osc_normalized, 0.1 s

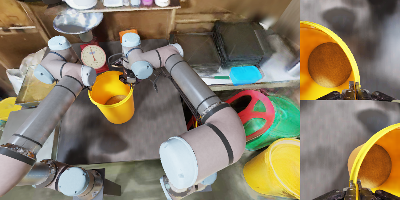R 457 29 1089, 0 11 -99, 0 99 11, 5. L 461 265 1088, 0 -8 -100, 0 100 -8, 4. Camera -96 -49 1800, 54 -3 -84, -7 -100 -1

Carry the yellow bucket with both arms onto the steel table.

[-0.003, 0.001, -0.003, 0.000, 0.000, 0.000, 1.00, 0.000, 0.000, -0.003, 0.000, 0.000, 0.000, 1.00]
